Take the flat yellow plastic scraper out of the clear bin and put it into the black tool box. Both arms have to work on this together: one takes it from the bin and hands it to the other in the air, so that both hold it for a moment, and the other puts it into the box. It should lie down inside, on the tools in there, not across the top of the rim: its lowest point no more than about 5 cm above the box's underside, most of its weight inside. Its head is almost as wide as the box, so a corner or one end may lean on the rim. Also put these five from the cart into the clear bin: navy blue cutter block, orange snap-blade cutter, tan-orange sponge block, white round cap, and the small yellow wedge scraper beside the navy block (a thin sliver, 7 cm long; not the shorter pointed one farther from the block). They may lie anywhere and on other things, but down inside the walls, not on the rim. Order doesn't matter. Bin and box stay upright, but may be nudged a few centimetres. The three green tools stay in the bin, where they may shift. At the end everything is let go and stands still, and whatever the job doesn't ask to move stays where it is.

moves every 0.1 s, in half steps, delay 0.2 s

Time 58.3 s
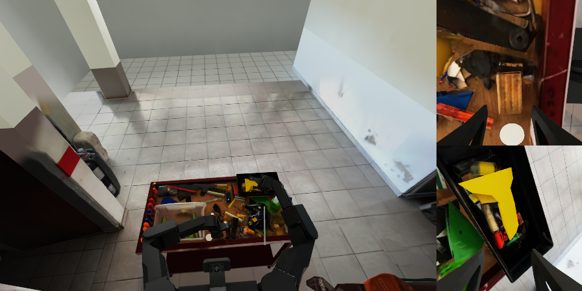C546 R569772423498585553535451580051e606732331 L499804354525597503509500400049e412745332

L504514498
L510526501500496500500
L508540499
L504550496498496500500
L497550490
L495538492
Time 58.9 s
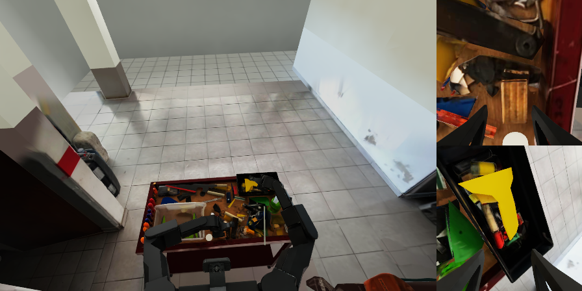C546 R569772423498585553535451580051e606732331 L502808355527596504511501401049e414746332

L498518496
L500510496
L498510494
L498510494
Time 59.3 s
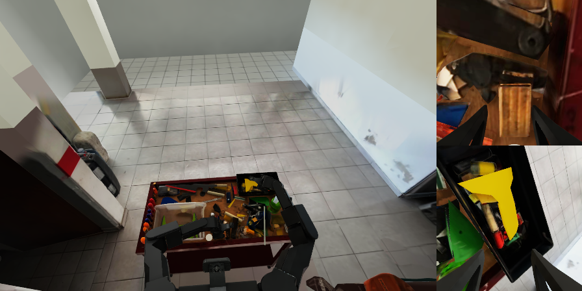C546 R569772423498585553535451580051e606732331 L501812355526597503513500401049e415748331

L498508494
L498504496
hold
hold
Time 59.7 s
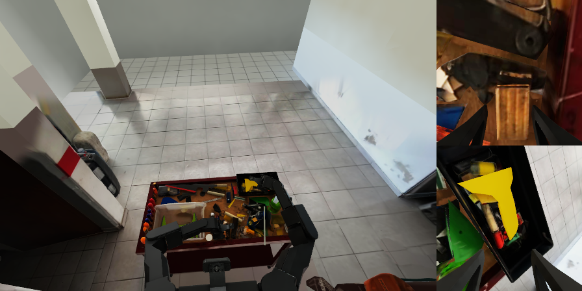C546 R569772423498585553535451580051e606732331 L501813355526597503512500401049e415749331

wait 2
L500500500500502500462
L500500500500502500462
L500500502500500500476
L500498502502500500494
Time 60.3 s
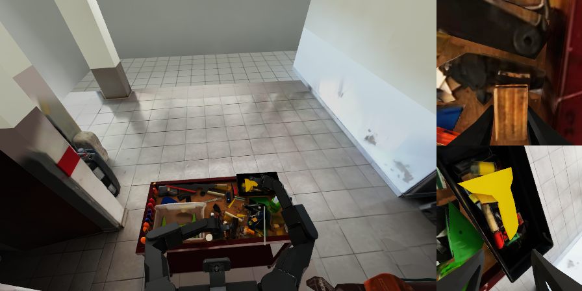C546 R569772423498585553535451580051e606732331 L501813354526597503512500401027e415749331

L500498502502500500494
L500498500500500500494
L500484500500500500504
L500470500
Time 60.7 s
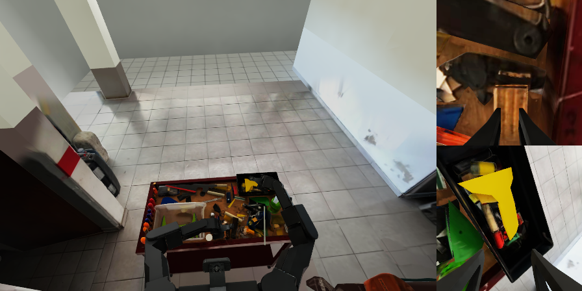C546 R569772423498585553535451580051e606732331 L501813354526597503511500401018e415749331

L484440503500498498500
L465412508500496496500
L418400527504490496500
L382412532506486498500
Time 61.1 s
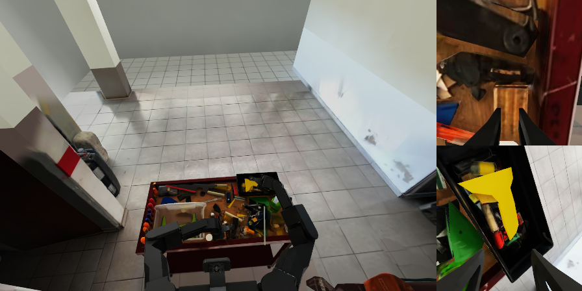C546 R569772423498585553535451580051e606732331 L500809352525597500511498401018e412747330

L360446527504484500500
L360468523502486500500
L360486523502486500500
L358492529504484500500
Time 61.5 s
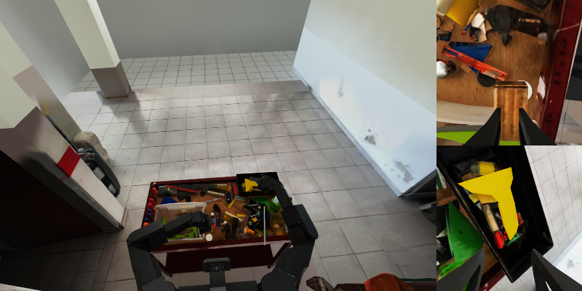C546 R569772423498585553535451580051e606732331 L478797357525597504519499402018e395738324

L354512530502480500500
L347530536502478502500
L364548531500480504500
L382558522498482504500
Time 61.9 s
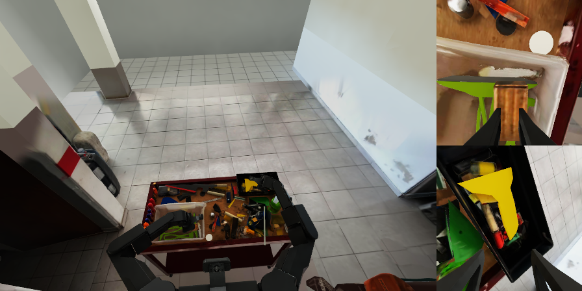C546 R569772423498585553535451580051e606732331 L454797361527596507526500403018e381731313

L429550511498488504500
L458536505500490504500
L482516501
L486508499
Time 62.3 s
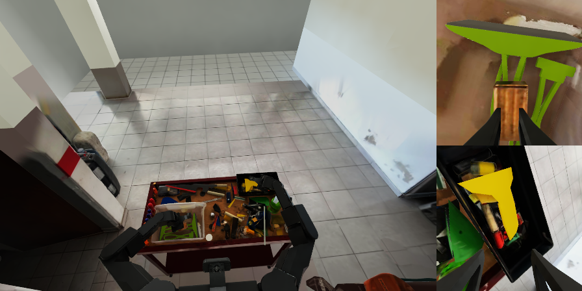C546 R569772423498585553535451580051e606732331 L437807365525596509534500406018e377730308

L488502501
L488500503
L488500503
L488500503
L488500501
L490500499
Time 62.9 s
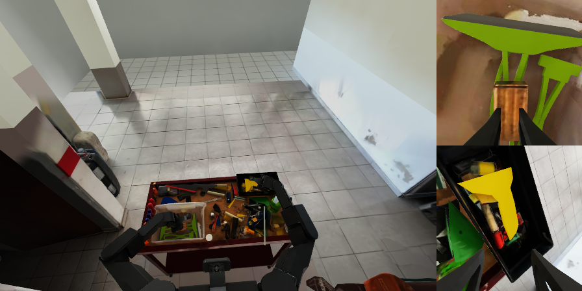C546 R569772423498585553535451580051e606732331 L436808365525596509534500406018e377731307

L492500499
hold
hold
hold
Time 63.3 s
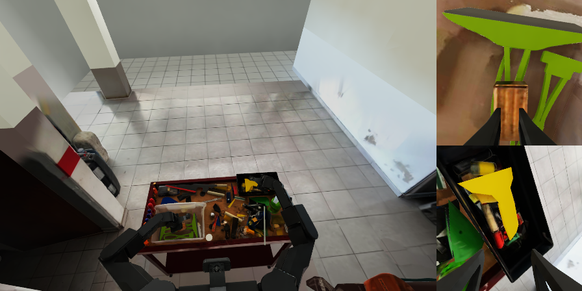C546 R569772423498585553535451580051e606732331 L435808364524597509535500406018e376731307

L500492500500500500527
L500488500500500500527
L519460513502494496518
L540434525504488494500
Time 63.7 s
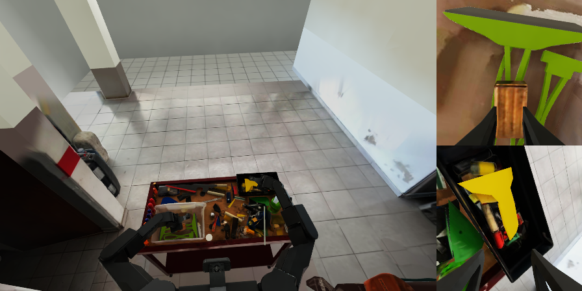C546 R569772423498585553535451580051e606732331 L434808364524597509535500406042e376730307

L587428548513480485500
L624432568517470479500
L652452568516470477500
L670462565516474475500
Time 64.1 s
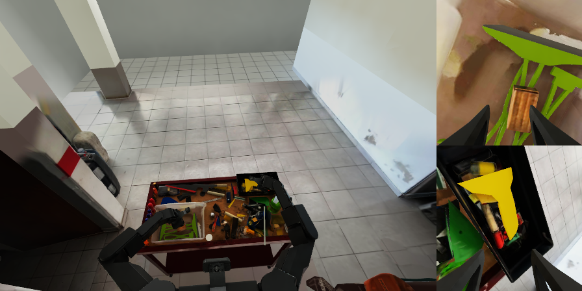C546 R569772423498585553535451580051e606732331 L440799374523595521557504418044e379732310

L660478563516470477500e592576556
L648492562515468479500e605580551
L652502558512468475500
L642506568511466479500
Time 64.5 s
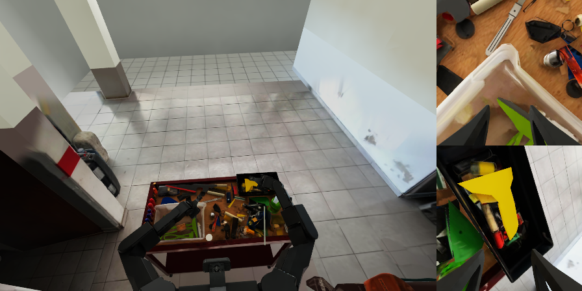C546 R569772423498585553535451580051e606732331 L463793388527588538575506434044e392741319

L624516564511466483506
L615526556509468485506
L605536549507470484500
L603536551507470484500
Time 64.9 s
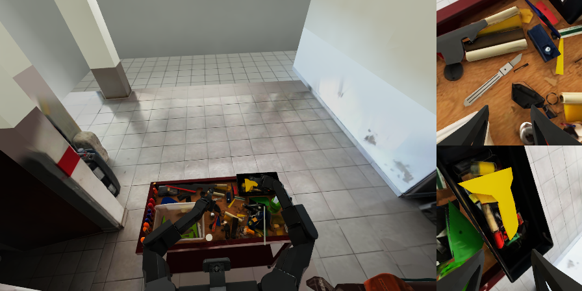C546 R569772423498585553535451580051e606732331 L486795402526580554590501456048e414753327

L603534551507470486500
L603534551505470486500
L582530535503476488500e622506506
L559526522499482492500e592498504
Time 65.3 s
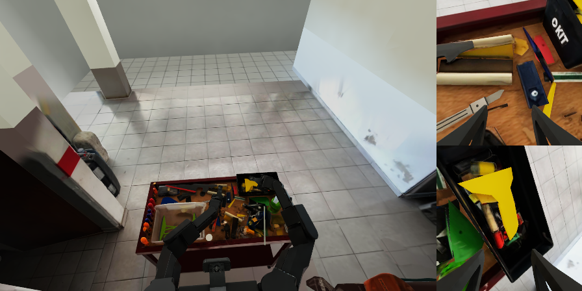C546 R569772423498585553535451580051e606732331 L506801416519571568598493480049e439759331

L527514510498490496500
L512508503
L512494501
L518490499
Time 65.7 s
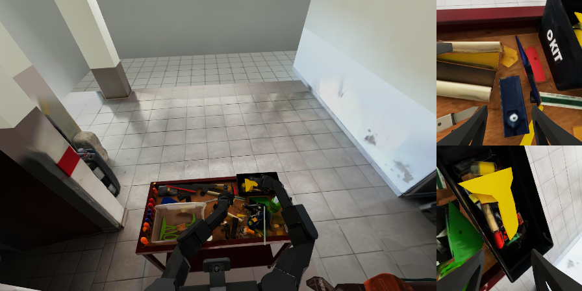C546 R569772423498585553535451580051e606732331 L512805418516571569599490488049e452759332

L518490499
L518490499
L518492499
L516494497
L510496497
hold
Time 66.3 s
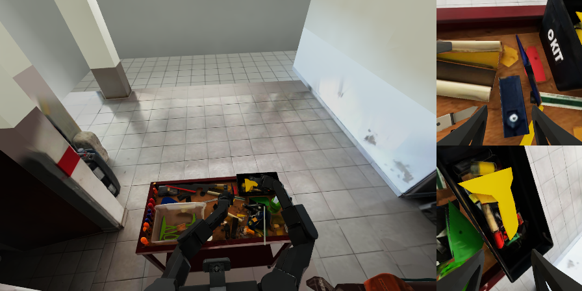C546 R569772423498585553535451580051e606732331 L512805418516571569599490488049e453759332

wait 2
L506512504
L508526507
L504542504
L500548502
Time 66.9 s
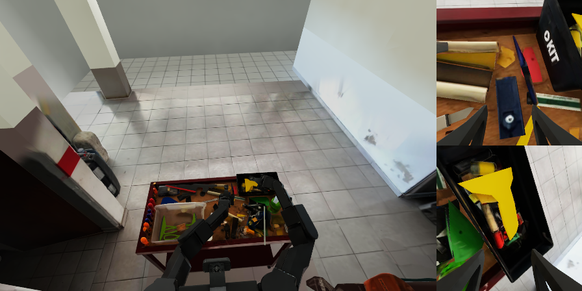C546 R569772423498585553535451580051e606732331 L514806419517570569599489488049e454759332

L494542502
L494534500
L496518500
L498510498
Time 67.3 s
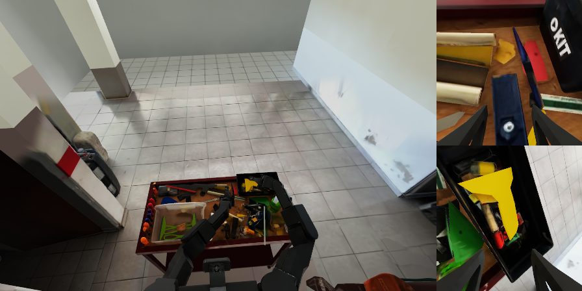C546 R569772423498585553535451580051e606732331 L514813420516570570599489488049e458759332

L500504498
hold
L500502498500502502468
L500502500500502502468
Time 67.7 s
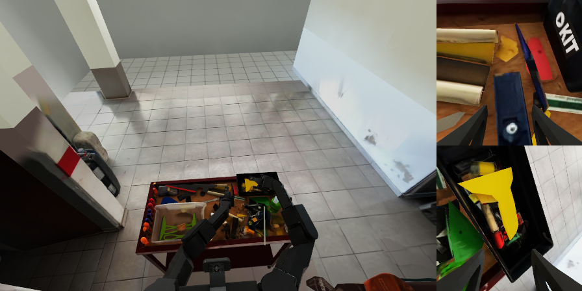C546 R569772423498585553535451580051e606732331 L514813420516570569599489488049e458759332

L500502500500502500481
L498502500500500500489
L498502500500500502489
L498502500500500502489
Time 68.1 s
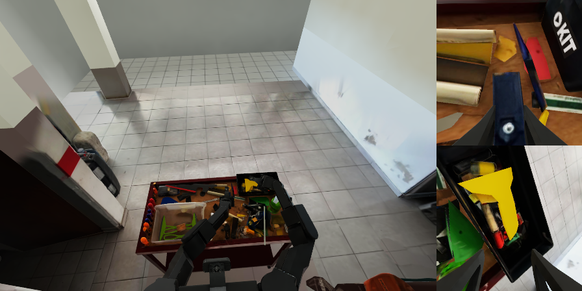C546 R569772423498585553535451580051e606732331 L514813420517570569599489487030e458759332

L498488500
L498474500
L480446493502506500490
L463424488506512500490
L409422478510520501490
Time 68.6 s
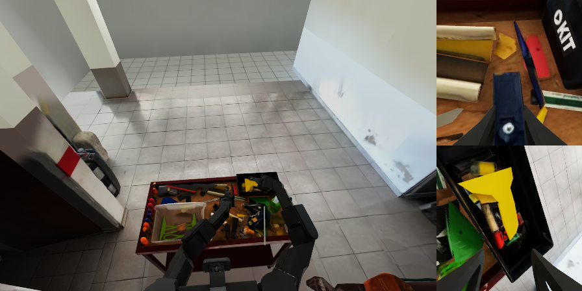C546 R569772423498585553535451580051e606732331 L515811417517573566598488487029e452759331

L378442460508526503490
L363450447510530505490
L370448441508530505490
L382454438506532502490
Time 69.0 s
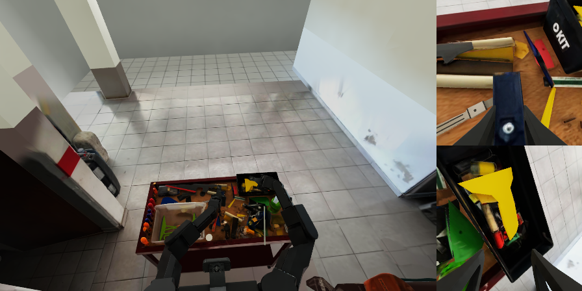C546 R569772423498585553535451580051e606732331 L493799412525571565596492472029e428759327

L382462440508532501490
L370482441506526502490
L362492441504524504490
L364508441504526504490
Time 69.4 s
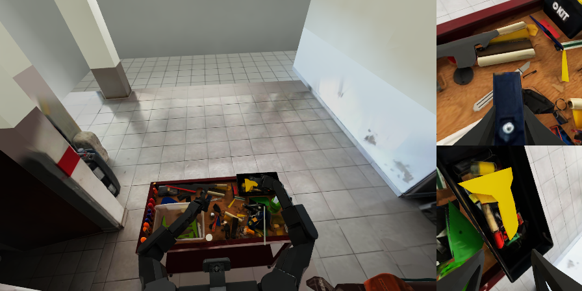C546 R569772423498585553535451580051e606732331 L471794401539570560587494450029e400754316

L363520443504526504490e409462418
L361542445500524506490e427466427
L357560452499520508490
L366568461499514510490
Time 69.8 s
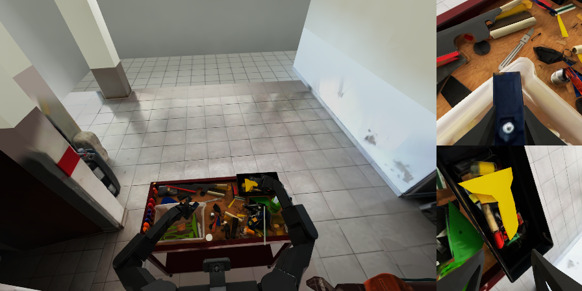C546 R569772423498585553535451580051e606732331 L449796389552568551572496431029e382747303

L376574464497510512490
L428564473495506508490
L459550487496498506490
L484524495
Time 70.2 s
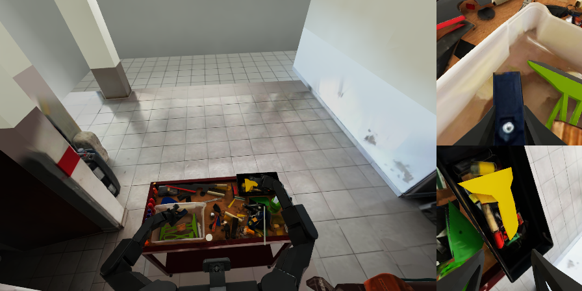C546 R569772423498585553535451580051e606732331 L430808383555569546565499424029e376743297

L491512491
L497508492
L499506492
L499506492
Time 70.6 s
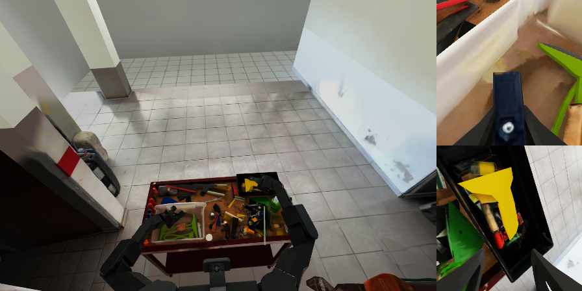C546 R569772423498585553535451580051e606732331 L428810383554570547566500425029e375743297

L499506492
L498506494
L498502496
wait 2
L500494500500500500514
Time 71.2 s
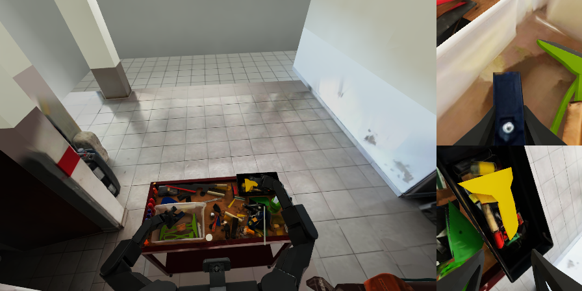C546 R569772423498585553535451580051e606732331 L428811383554570546565500424029e376743296

L500488500500500500513
L520458505498500502510
L537428512498498504500
L584416526498498504500
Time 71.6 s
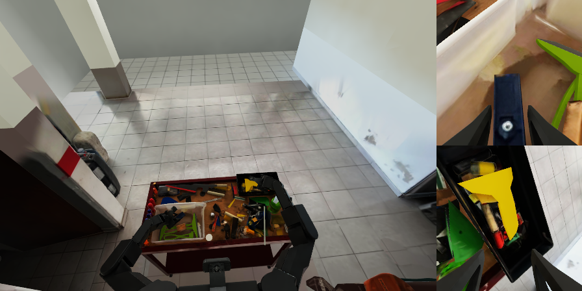C546 R569772423498585553535451580051e606732331 L428811381552573544566499425041e376743297

L613412542498496504500
L649422548498498502500
L676432542496502500500
L670448539494500502500e595542584
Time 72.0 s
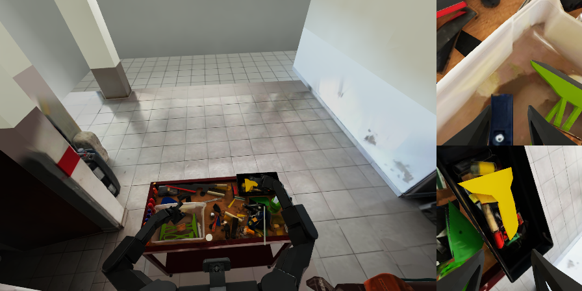C546 R569772423498585553535451580051e606732331 L438802386542580543571500430041e379743301

L658466539492498503500e607538585
L653482544492494505500
L643490550491494507500
L623508544491494509491
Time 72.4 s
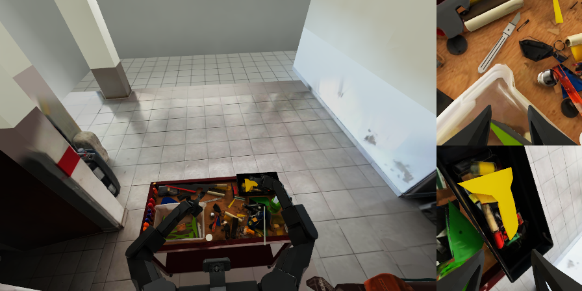C546 R569772423498585553535451580051e606732331 L473795393536585537574498432041e400751319

L608526539491492509491
L598536535489492509495
L596536536487492511500
L596532538489490511500
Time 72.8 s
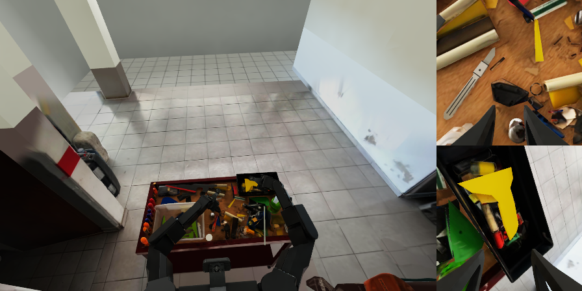C546 R569772423498585553535451580051e606732331 L494798399531589534576498435031e420752330

L596530540491490511500e638476535
L570526529491492509500
L547520521492492505500
L513506521496494504500
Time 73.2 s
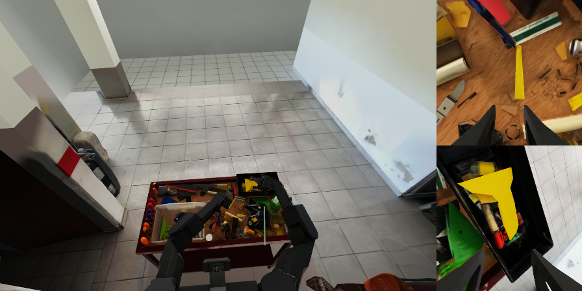C546 R569772423498585553535451580051e606732331 L513806404523593529579500438031e443750338

L493498518
L493494510
L502492506
L502490506
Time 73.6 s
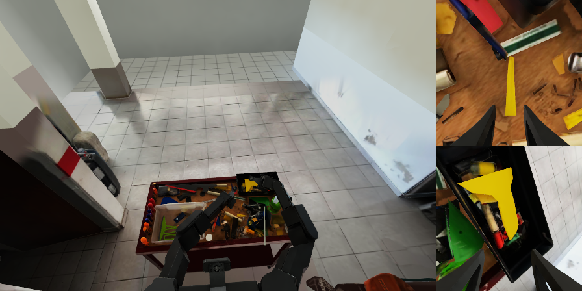C546 R569772423498585553535451580051e606732331 L517809406520594526580500440031e452748339

L502490506
L502490506
L502494504
hold
hold
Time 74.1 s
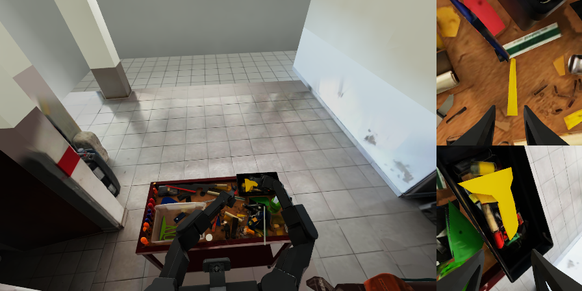C546 R569772423498585553535451580051e606732331 L516807407520594527580500440031e452747339

hold
L504498500
hold
hold
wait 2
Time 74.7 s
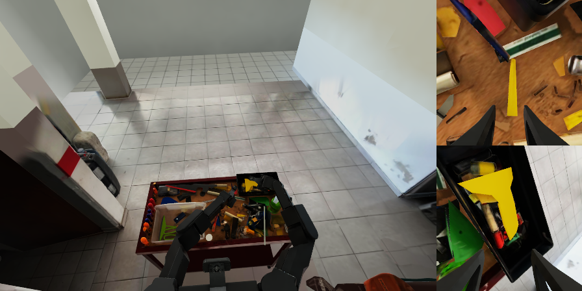C546 R569772423498585553535451580051e606732331 L517807407520594527580500441031e453747339

L506512500
L510526503500502500500
L510540501
L504548500
L496542500
L490534497
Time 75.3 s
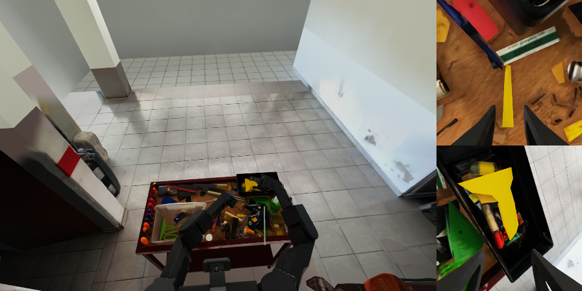C546 R569772423498585553535451580051e606732331 L520812408522594527580499440031e456747339

L490520497
L494512496
L496510496
L496510496
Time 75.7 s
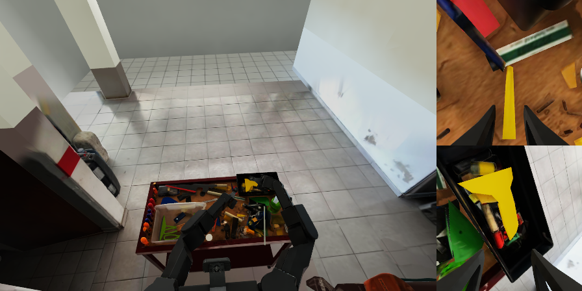C546 R569772423498585553535451580051e606732331 L519815408521594527580499440031e459746339

L496510496
L496510496
L496508496
L496510496
L496508496500502502468
L496506498500502500468
L498504498500502500482
L496506498500500502491
